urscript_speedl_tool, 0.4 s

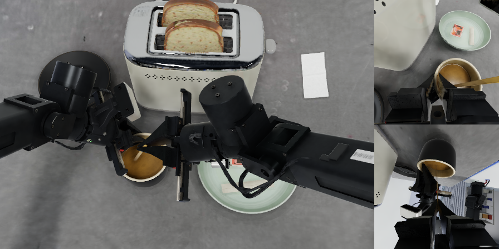R -79 559 243, -86 50 12, -4 18 -98, 1. L -102 649 303, 58 79 20, 34 -1 -94, 10. Camera 703, -1 89 45, 100 1 0

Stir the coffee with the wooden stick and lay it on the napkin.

speedl(in_tool([-0.028, -0.009, -0.048, -0.01, 0.21, 0.00]), a=5) # right
rq_move(255) # right
speedl(in_tool([0.000, 0.000, 0.000, 0.00, 0.00, 0.00]), a=5) # left
rq_move(255) # left
